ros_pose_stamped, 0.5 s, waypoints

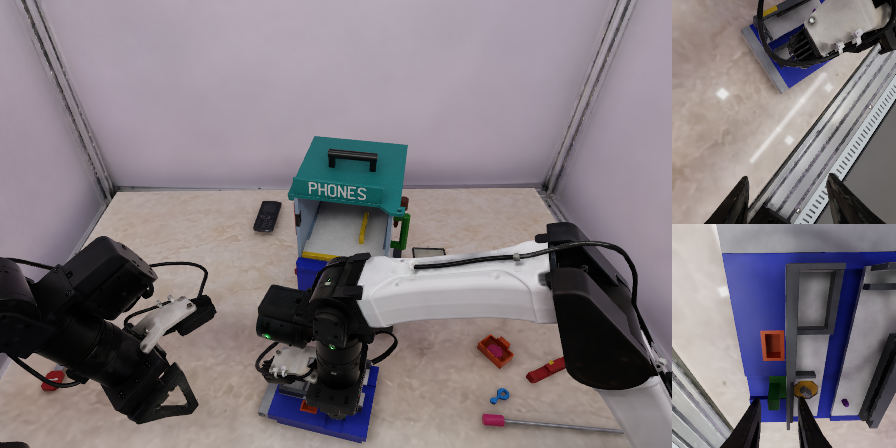R 142 7 49, 0 0 -100, 97 -26 0, 27. L 110 212 150, 9 -45 -89, -71 -65 26, 59. Camera -174 19 664, 76 -2 -65, -2 -100 0
right_pose: {position: {x: 0.1419, y: 0.0071, z: 0.0495}, orientation: {x: -0.792, y: -0.610, z: -0.002, w: 0.000}}
right_gripper: {position: 0.0273}
left_pose: {position: {x: 0.1100, y: 0.2118, z: 0.1502}, orientation: {x: 0.900, y: -0.365, z: 0.129, w: 0.199}}
left_gripper: {position: 0.0594}

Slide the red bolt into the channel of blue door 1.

right_pose: {position: {x: 0.1496, y: -0.0218, z: 0.0915}, orientation: {x: -0.789, y: -0.614, z: 0.001, w: -0.003}}
right_gripper: {position: 0.0268}
left_pose: {position: {x: 0.1098, y: 0.2118, z: 0.1508}, orientation: {x: 0.898, y: -0.368, z: 0.131, w: 0.201}}
left_gripper: {position: 0.0600}
